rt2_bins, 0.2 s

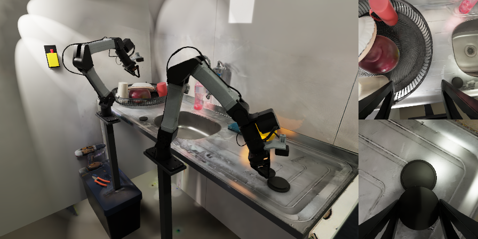R 215 -661 178, 25 -41 -88, -86 -52 0, 62. L 243 349 365, 51 -5 -86, -9 -100 0, 72. Camera -460 -996 664, 57 72 -39, 78 -62 0

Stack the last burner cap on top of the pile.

0 128 128 128 128 128 129 103 128 128 128 128 128 128 67
